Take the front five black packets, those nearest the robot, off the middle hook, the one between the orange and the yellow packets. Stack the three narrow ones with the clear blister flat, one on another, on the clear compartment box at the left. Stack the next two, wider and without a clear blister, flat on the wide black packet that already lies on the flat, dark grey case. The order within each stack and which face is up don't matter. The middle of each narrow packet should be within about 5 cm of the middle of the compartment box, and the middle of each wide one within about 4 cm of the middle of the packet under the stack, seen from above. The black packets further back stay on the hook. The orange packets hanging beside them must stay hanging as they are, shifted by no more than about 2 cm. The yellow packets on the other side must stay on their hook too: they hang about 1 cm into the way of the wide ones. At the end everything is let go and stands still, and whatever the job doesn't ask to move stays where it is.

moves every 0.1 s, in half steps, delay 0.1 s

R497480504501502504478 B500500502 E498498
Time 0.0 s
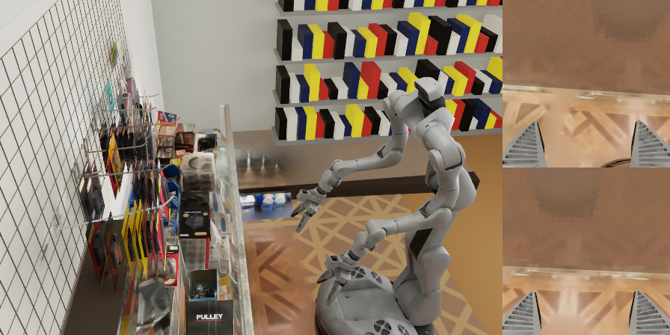C535 R563913700451587497489497599119e681810708 L588916590453588487476502597119e700810595 E500521

R495458507501502508477
R498426514502506516490
R499402522503508521500
R496382526502510527500
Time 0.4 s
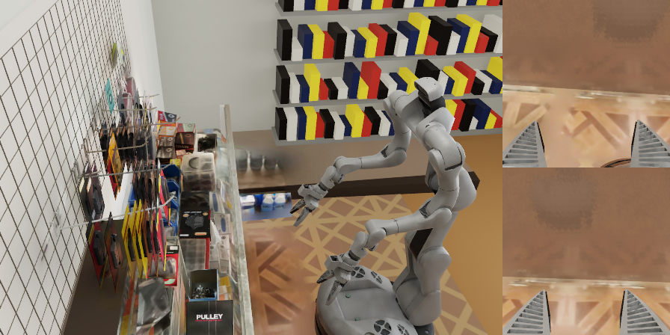C535 R561902701443582498491496600095e687809708 L588916590453588487476502597119e700810595 E500521

R494372527504510529500
R496368528504510529500
R495368521504508529500
R495368523504510529500
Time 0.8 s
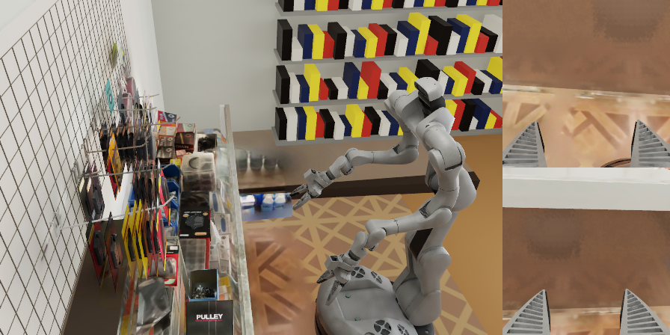C535 R558876706428569504499493600095e701805707 L588916590453588487476502597119e700810595 E500521

R495368523502510529500
R493366523502510529500
R492366525504510529500
R493366523504510529500
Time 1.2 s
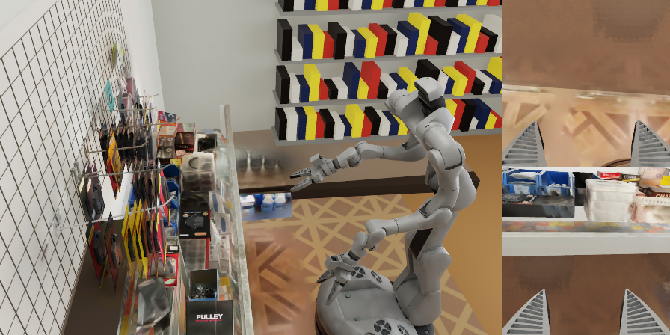C535 R556850710416553511508492599095e711800706 L588916590453588487476502597119e700810595 E500521

R493366523504510529500
R491364523502508529500
R490364525502508529500e517490511
R490362525504510531500
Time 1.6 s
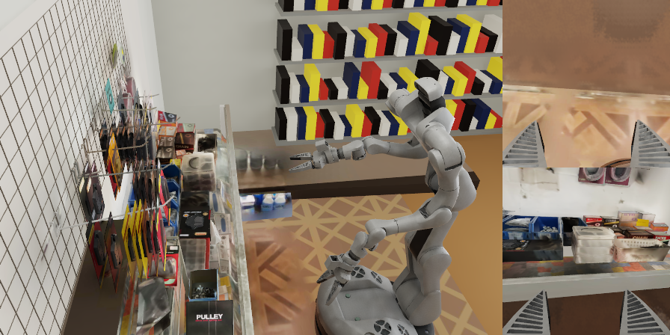C535 R553823715408535518516492598095e716796706 L588916590453588487476502597119e700810595 E500521

R491362523504510531500
R491362521504510529500
R489362523504510529500
R487356522504508531500
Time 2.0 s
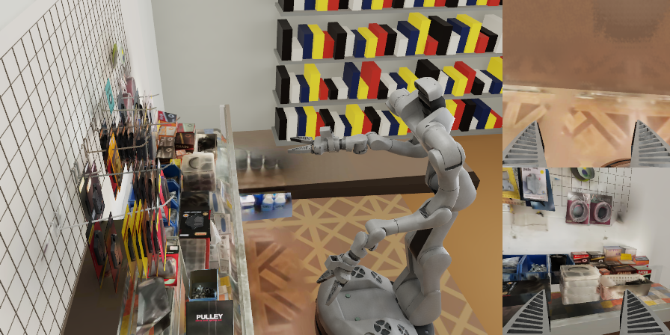C535 R551797720404515525524494597095e716796707 L588916590453588487476502597119e700810595 E500521

R487356522503508533500
R487354520503510533500
R487354520502510531500
R489362521502508529500
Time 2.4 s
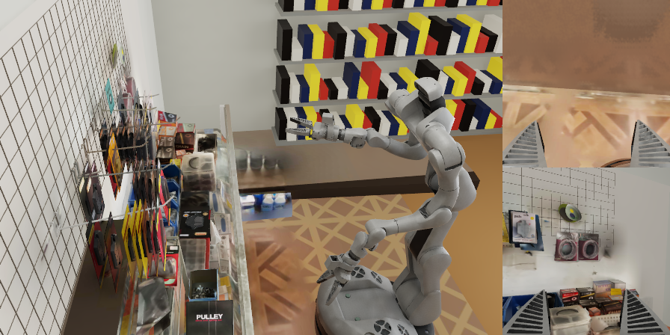C535 R548773724405497531531496595095e712799707 L588916590453588487476502597119e700810595 E500521

R491378519502508527500
R492410515501506520500
R495434509502504514500
R497464506501502508500
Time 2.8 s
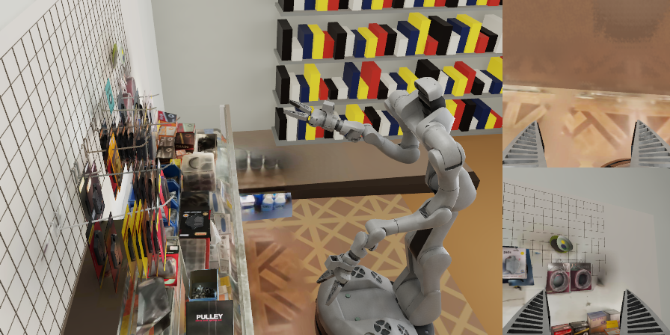C535 R545749727409480535536502593095e701804705 L588916590453588487476502597119e700810595 E500521

R499486504
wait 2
B504497506
B507494512
B511491517
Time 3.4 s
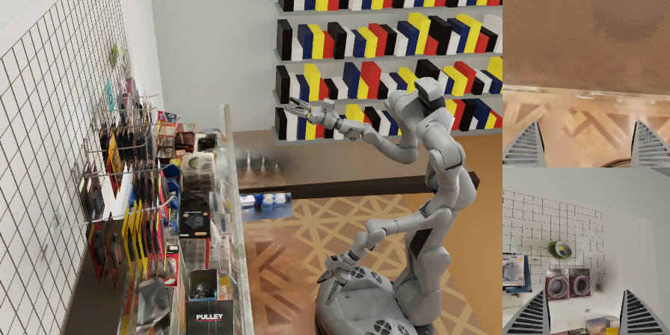C535 R545746727409478536536502593095e698805705 L588916590453588487476502597119e700810596 E500521

B514489519
B516488520
B516487520
B516487519
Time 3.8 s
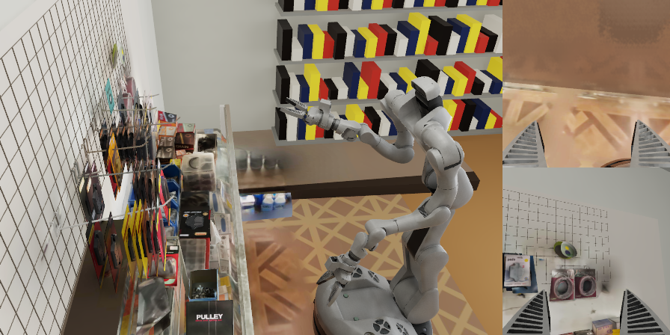C535 R540746724408477532533502594095e694805707 L588916589454588485472502596119e699810598 E500521

B516487519
B516487519
B516487520
B516487520
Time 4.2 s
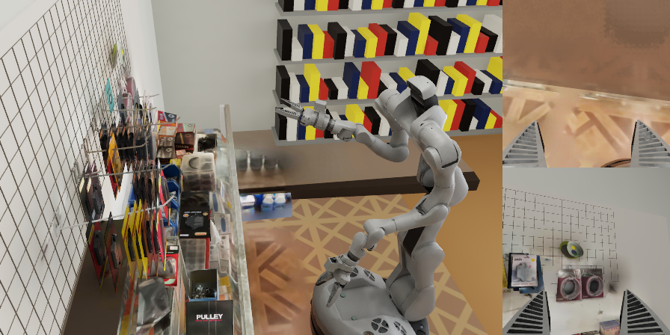C535 R533746721407477529529502596095e689805710 L587916587455588484469502595119e698810601 E500521

B516487520
B516486520
B517486519
B517486519
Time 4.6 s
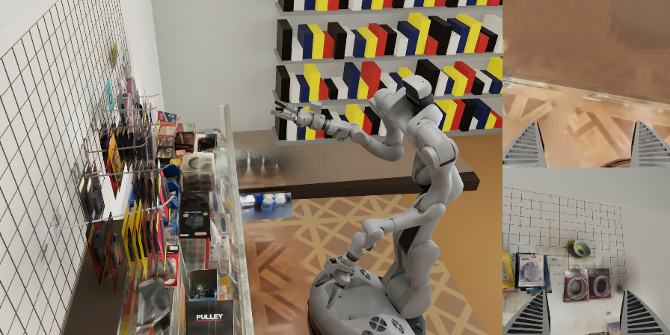C535 R527746717406477525525502597095e683805712 L586916586455588482465502594119e696810604 E500521

B517486519
B516487520
B516487520
B516487520
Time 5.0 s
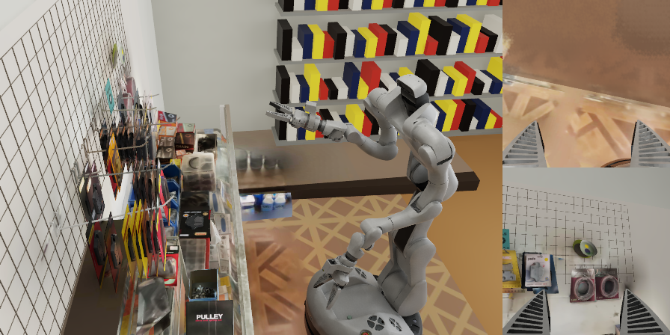C535 R521746714405477522522502598095e677805715 L585916585456588480462502592119e694810606 E500521

B516487519
B516487519
B516487519
B516486520
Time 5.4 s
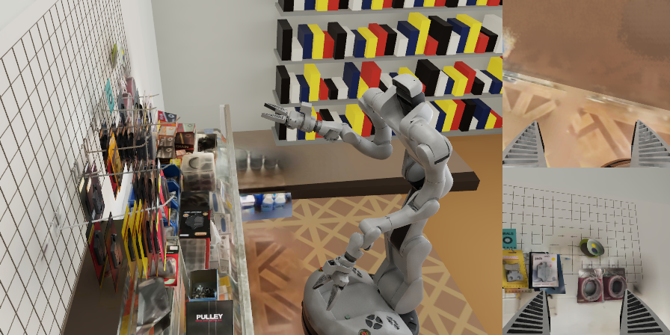C535 R515746710404477518518502598095e671805717 L584916583457588478458502591119e693810609 E500521

B516486520
B516486520
B516486520
B516487520
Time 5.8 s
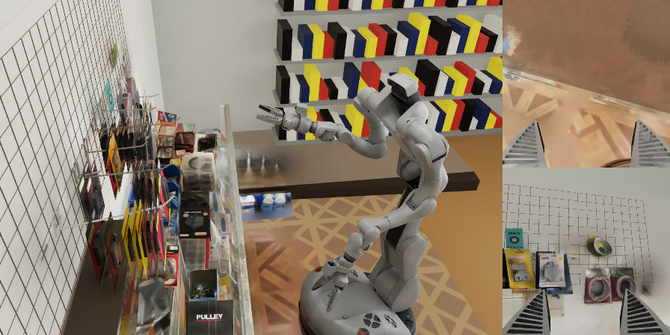C535 R510746705404477514514502599095e665805718 L583916582458588477454502589119e691810612 E500521

B516487519
B516487519
B516487519
B516486519
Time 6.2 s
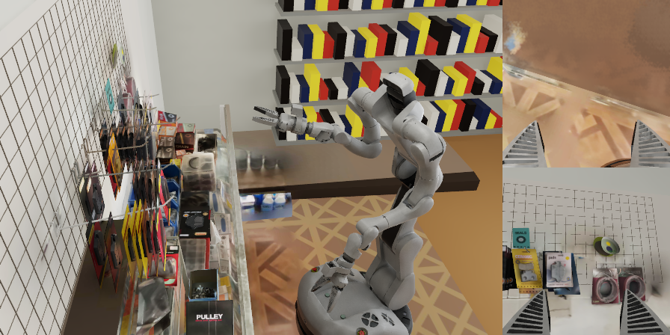C535 R504746701403477510510502599095e659805720 L583916580459588475451502587119e689810614 E500521

B516486520
B516486520
B516486520
B516486520
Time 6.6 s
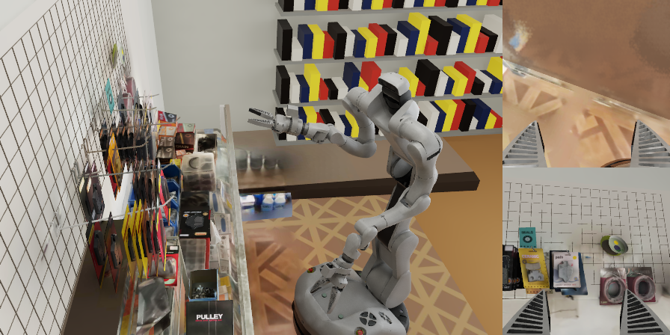C535 R499746696403477507506502600095e652805721 L582916578460588474448502585119e686810617 E500521

B516487519
B516487519
B516487519
B516486520
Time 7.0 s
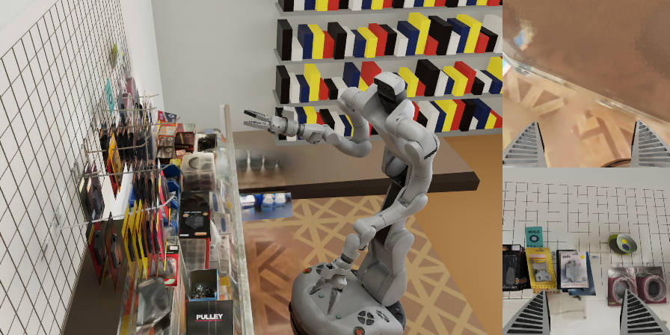C535 R494746691403477503502502600095e646805722 L581916577461588472444502583119e684810619 E500521

B516486520
B516486520
B516486520
B516486520
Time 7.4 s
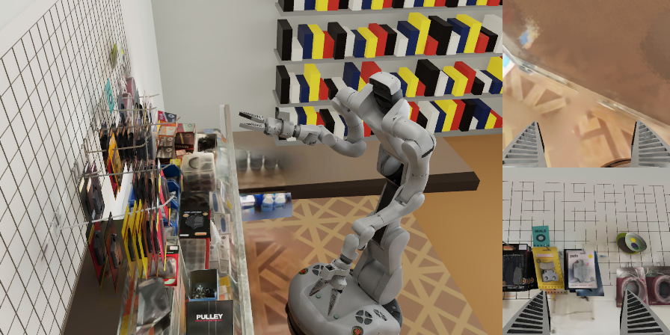C535 R489746686403477499499502600095e640805723 L581916575462588470441502581119e682810622 E500521

B515486519
B515486519
B515486519
B516487519
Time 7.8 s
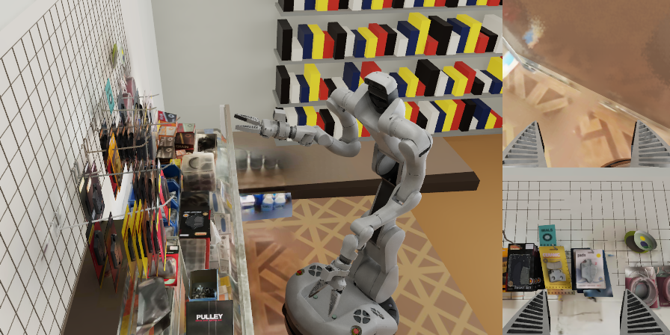C535 R484746681403477495495502600095e634805723 L580916574463588469438502579119e679810624 E500521

B516487520
B516487520
B516486520
B515486520
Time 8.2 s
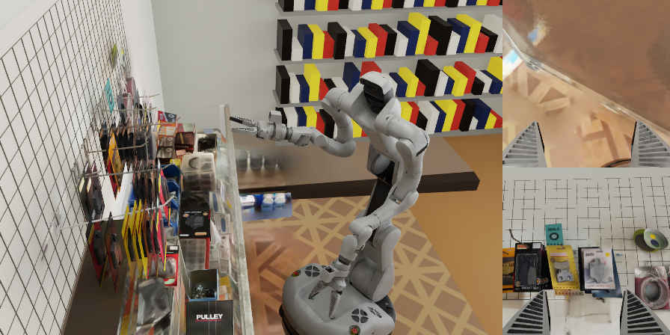C535 R479746675403477492491502600095e627805724 L580916572464588468435502576119e677810626 E500521

B515486519
B515486519
B515486519
B516486519
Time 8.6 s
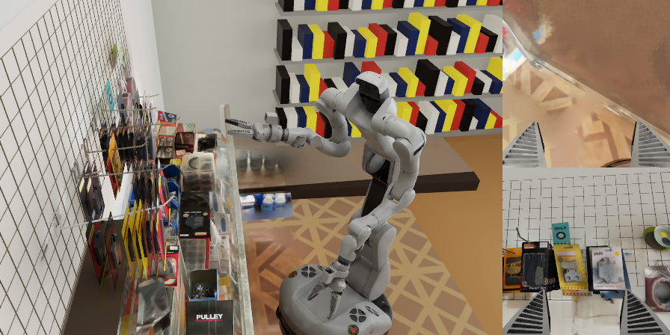C535 R475746670403477488487502599095e621805724 L579916570465588466432502574119e674810628 E500521

B516486520
B516486520
B516486520
B515486520
